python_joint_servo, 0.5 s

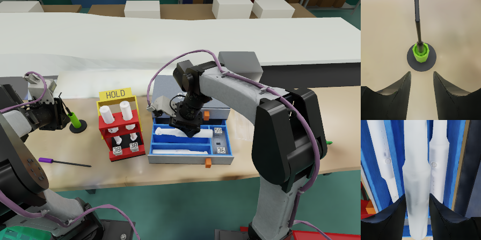R joints 31 110 91 -62 -14 -59, 318 -20 100, 0 28 -96, 100 3 1, 30. L joints 43 84 47 -4 33 26, 327 427 108, 83 3 -56, 3 -100 -1, 31. Camera -69 -6 628, 64 3 -77, 7 -100 2
right.servo_j([0.549, 1.919, 1.590, -1.091, -0.239, -1.031])
right.gripper.move(0.030)
left.servo_j([0.748, 1.473, 0.826, -0.076, 0.576, 0.461])
left.gripper.move(0.031)

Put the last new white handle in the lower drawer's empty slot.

right.servo_j([0.561, 1.913, 1.582, -1.089, -0.271, -1.031])
right.gripper.move(0.000)
left.gripper.move(0.032)
